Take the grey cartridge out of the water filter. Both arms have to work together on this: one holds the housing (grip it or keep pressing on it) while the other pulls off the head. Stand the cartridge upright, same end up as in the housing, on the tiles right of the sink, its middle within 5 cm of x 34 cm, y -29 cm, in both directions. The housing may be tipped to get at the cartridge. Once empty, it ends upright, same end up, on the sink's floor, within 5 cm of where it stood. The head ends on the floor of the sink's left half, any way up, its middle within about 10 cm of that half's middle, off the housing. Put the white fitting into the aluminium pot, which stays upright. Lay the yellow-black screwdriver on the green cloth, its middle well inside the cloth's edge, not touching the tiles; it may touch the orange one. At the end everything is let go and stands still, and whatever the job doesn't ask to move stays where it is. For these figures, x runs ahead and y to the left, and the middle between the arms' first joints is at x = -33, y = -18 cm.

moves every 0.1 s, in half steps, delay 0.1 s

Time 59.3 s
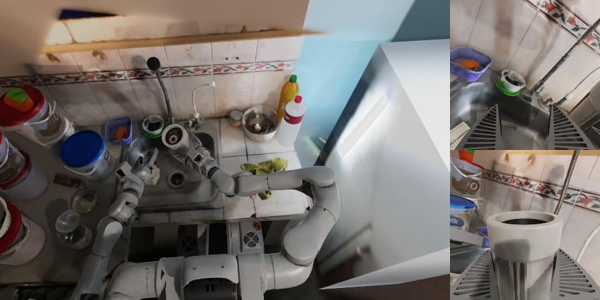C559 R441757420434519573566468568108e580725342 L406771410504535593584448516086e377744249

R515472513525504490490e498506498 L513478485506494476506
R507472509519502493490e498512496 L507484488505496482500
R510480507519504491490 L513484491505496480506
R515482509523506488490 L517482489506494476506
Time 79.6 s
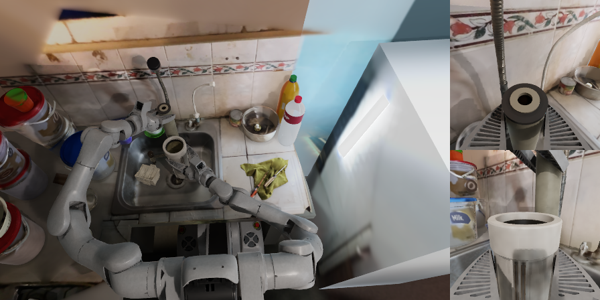C559 R433785420429517568569499572106e562766309 L428746450538557573589500454068e368705311

R496522496 L534498502
R496522496 L536498503
R496522496e489508487 L536498501500504498490
R496518494e491506489 L536498501e505492510
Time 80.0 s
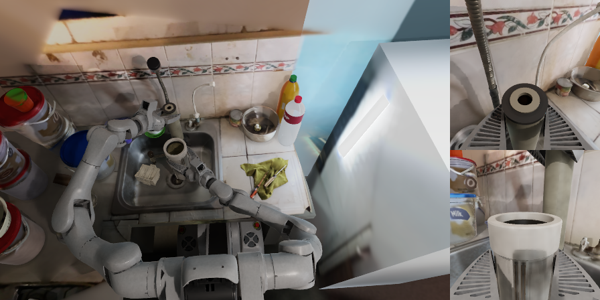C559 R433788420429517568569499572106e561766308 L434747451539557573588500453068e370706314

R498512496 L534498502e505492510
R498510496 L528488506
R496510494 L534488504
R494512494 L538496501502504500490
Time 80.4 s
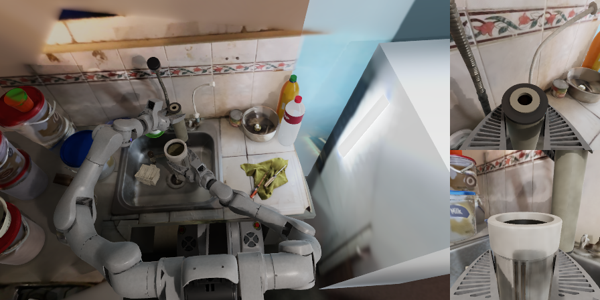C559 R433790420429517568569499572106e560767307 L440747451539557572588500452068e371706316

R496510496 L538500501
R496512496 L534498502
R496510496 L534496502
R496508494 L524498498
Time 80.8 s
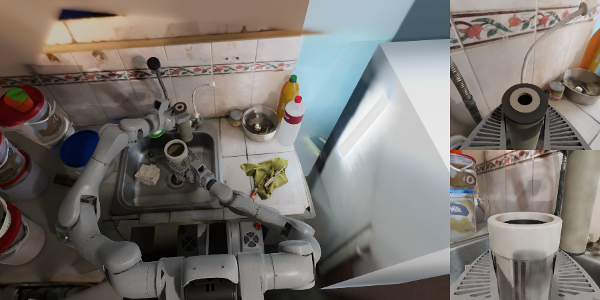C559 R433792420429517568569499572106e560767307 L446747452540557572587501451068e373707319

R496506494 L526498498e504492506
R496506494 L528500498e505490508
R496506494 L530490502502502498490
R496506494 L532490502
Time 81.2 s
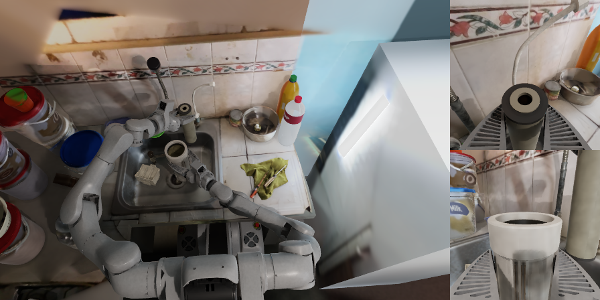C559 R433793420429517568569499572106e559768306 L450748451540557571587500450068e374706321

R496506494 L536496501
R494506494 L538496499
R494506496 L538498497
R496506496 L536498497
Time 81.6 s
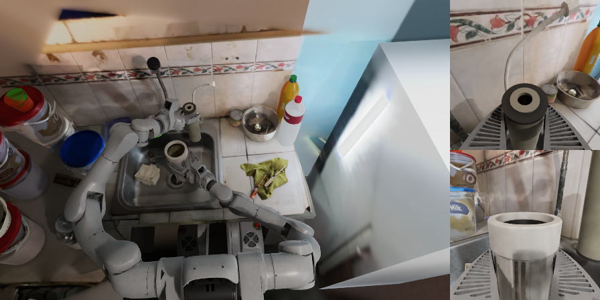C559 R433793420429517568569499572106e559768306 L456747452541556572587500450068e376707323

R496504496 L536500497500504500490
R496504494 L536500495
R496502494 L532500496
R496502494 L532500494
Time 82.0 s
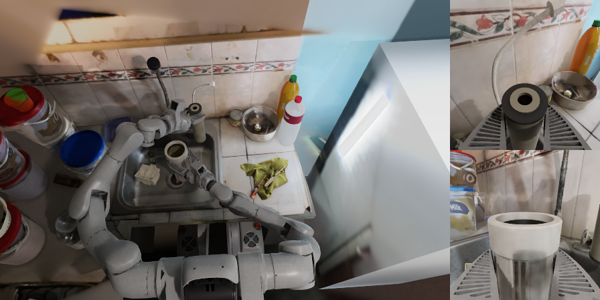C559 R433794420429517568569499572106e559768306 L462748451542556571586500449068e378708326

R498502496 L537502493e509496511
L537502493e509494511
L534492498
L534492498
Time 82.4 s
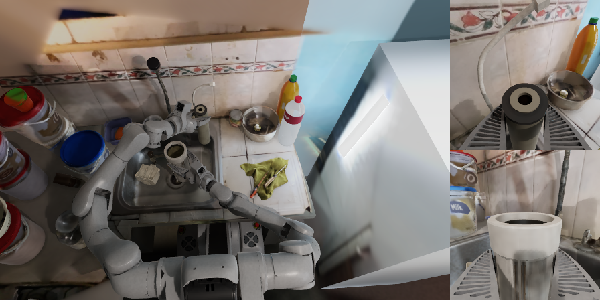C559 R433794419429517568569499572106e559768306 L468749450542557571586501449068e380709328

L526496496
R500502500498500500515 L524496496
R500502500498500500515 L528498496
R502502502498502500514 L536500495
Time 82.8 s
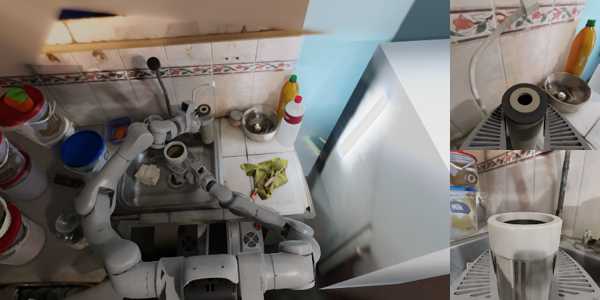C559 R432794419429517568569500573112e559768306 L472749450542557571586501449068e382709329

R502504502 L536500495
L537500493
L537500493
L537500493
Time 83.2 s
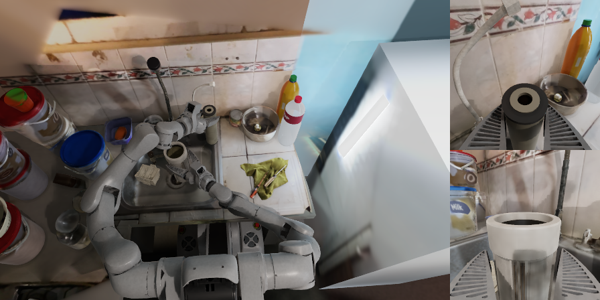C559 R433794419429518568569500572119e559768306 L478749449542557571586501449068e385711332

L536500495e513496513
L524500496e507494509
L520492499
L526494500
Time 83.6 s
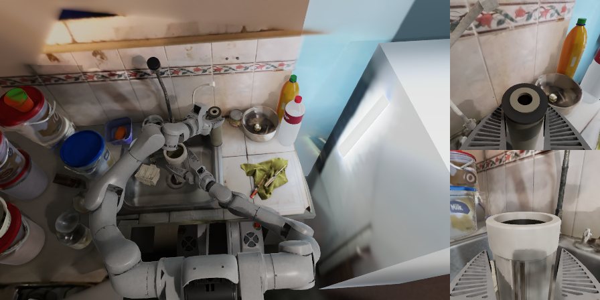C559 R433794419429518568569500572119e559768306 L484750448542557571586501449068e388711334

L536498495
L534498494
L534498496
L534500496
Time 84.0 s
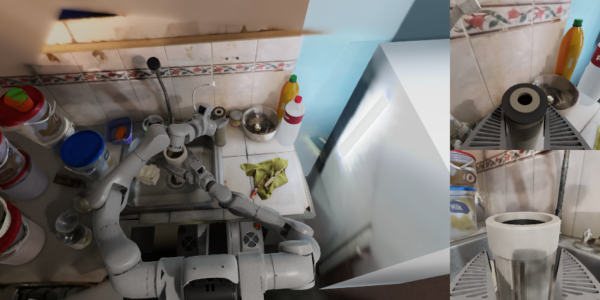C559 R433794419429518568569500572119e559768306 L489750447542557571586501449068e390712336

L534498496
L530498496
R502500498 L530500496
R506498496 L532502496
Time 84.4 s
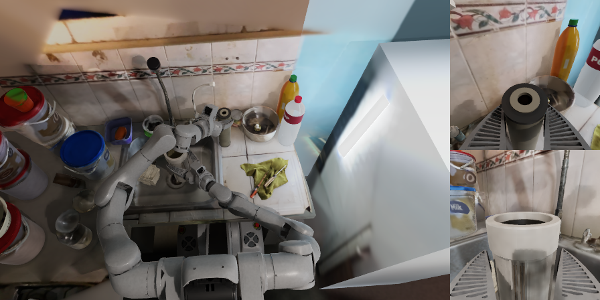C559 R432794419429518568569500572119e559768306 L495751447542557571586501449068e394713338

R508500495 L534504494
R508500495 L532504494
R508502495 L530506496
R515498489 L522510498
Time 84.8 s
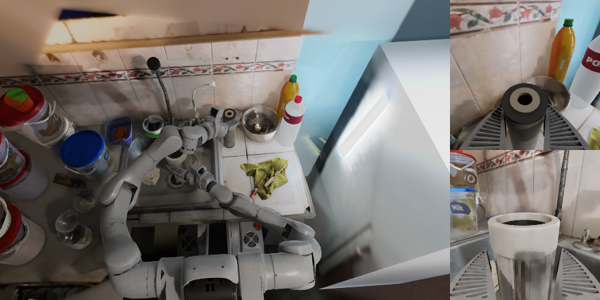C559 R433793418429518568569500572119e560768305 L501752446542556571586501449068e397714339

R519494483 L514512499
R521492482 L508514501
R519496485 L508512501
R519494485 L504510500
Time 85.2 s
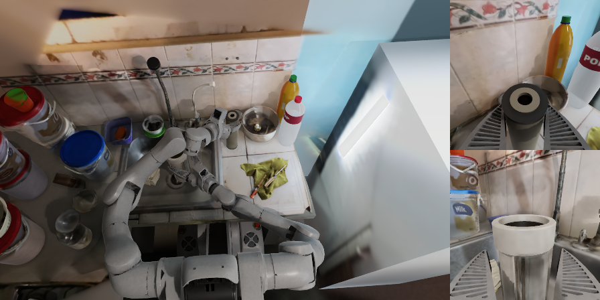C559 R436792415429518568569500572119e564767303 L503754445542556571586501449068e399715340

R521490484 L502508500
R521488482 L502510500
R521488482 L502508500
R521488482 L502508500
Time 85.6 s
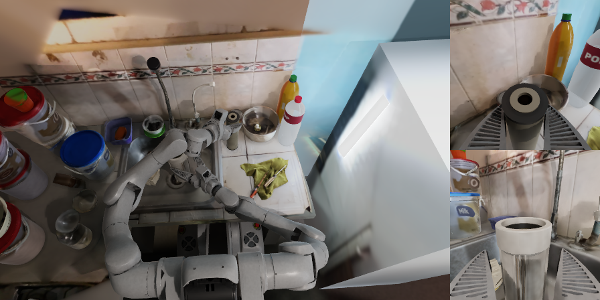C559 R440789412429518568569500572119e569767302 L504756445542556571586501449068e400716340

R519488483 L500508500
R519488483 L500506500
R519486483 L500504500
R519486481 L502504500
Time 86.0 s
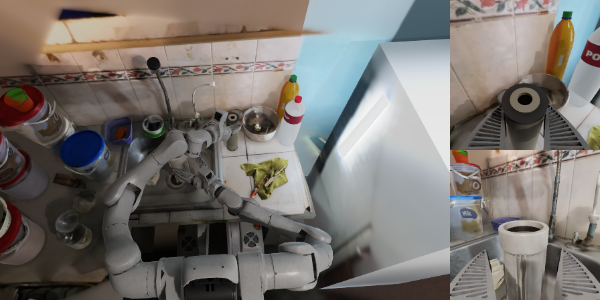C559 R443786408429518568569500572119e573765300 L504757445542557571586501449068e399717340

R519486481e521496482 L502504500
R521486482e519496481
R515490481 L502502500
R515490481
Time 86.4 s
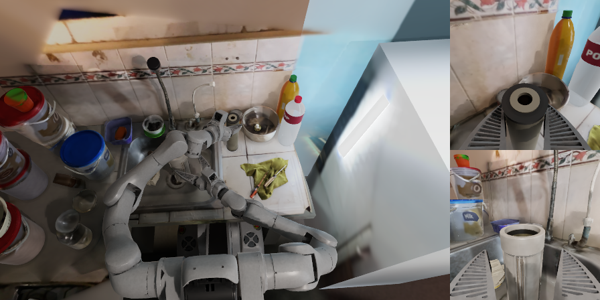C559 R447782405429518569570500572119e578764297 L504758445542557571586501449068e399717340

R519486483
R517488483
R511496491 L500500500500500498533
R504502496 L500500500500500500533
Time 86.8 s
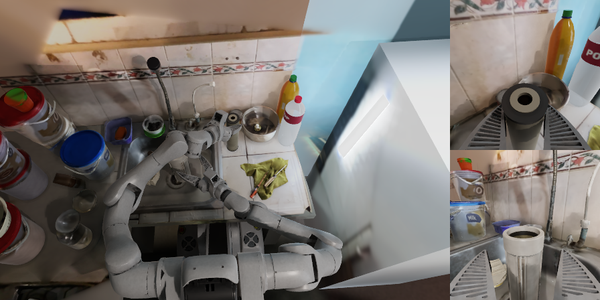C559 R450779402429518568569500572119e581763295 L504758445542556571586500449071e399717339

L500500500500500500525
L500500500500500500506
hold
hold
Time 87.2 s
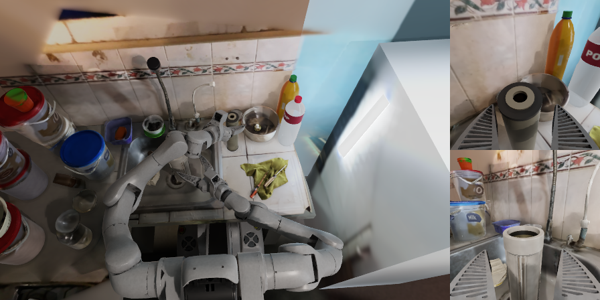C559 R450780402429518568570500572119e582763295 L504758445542556571586500449098e399717339

hold
L494496494
L491490485
L487486481
L487486479
L487486479500502500500
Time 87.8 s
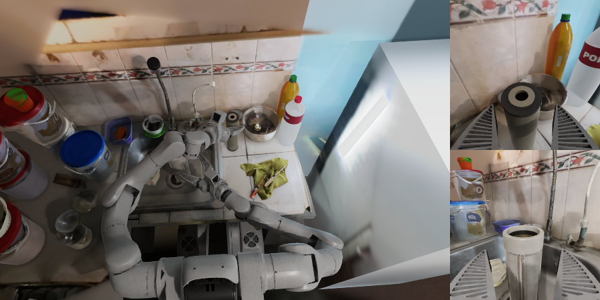C559 R450780402429518568570500572119e582763295 L502755443542556571586500449099e397717338

L488486477
L487488481500502500500
L487488483502504500500
L487488483
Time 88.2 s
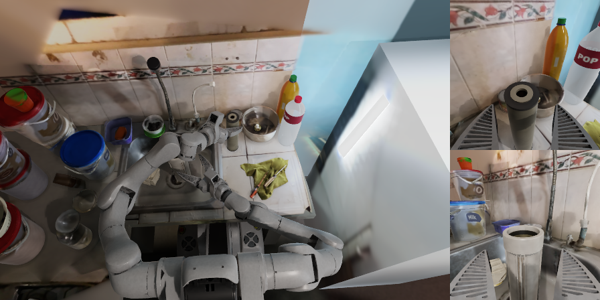C559 R450780402429518568570500572119e582763295 L500752439544555571585500448099e394717336

L489488483500504500500
L491490483
L493490485500504500500
L493490487
